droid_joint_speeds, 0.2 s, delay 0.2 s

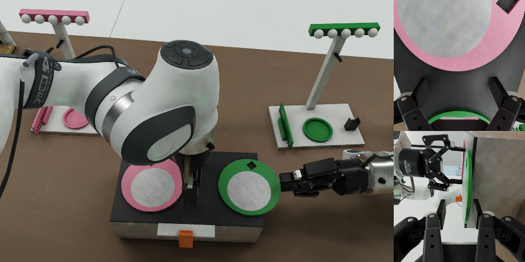R joints 1 16 -3 -140 79 84 -70, 375 -154 115, -19 98 -1, 5 0 -100, 41. L joints -15 0 -36 -128 -2 130 -137, 363 31 101, -2 -4 -100, 100 3 -2, 88. Camera 36 4 733, 59 4 -81, 9 -100 1

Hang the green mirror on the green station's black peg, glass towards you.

[0.03, -0.03, 0.04, -0.04, 0.08, 0.06, -0.01, 0.54, 0.00, -0.02, 0.01, -0.02, -0.04, 0.03, 0.05, 0.00]
